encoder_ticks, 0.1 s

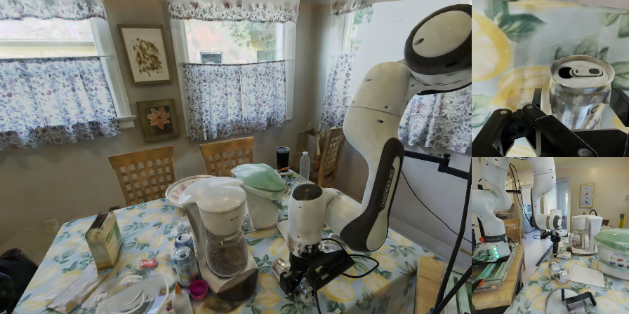R joints -41 33 34 -145 -71 161 80, 391 51 27, -1 1 -100, 34 94 1, 73. Camera 230 476 639, 63 -69 -36, -75 -65 -6
1582,2423,2435,397,1237,3882,2956,73

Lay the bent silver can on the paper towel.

1581,2417,2437,394,1238,3878,2955,74
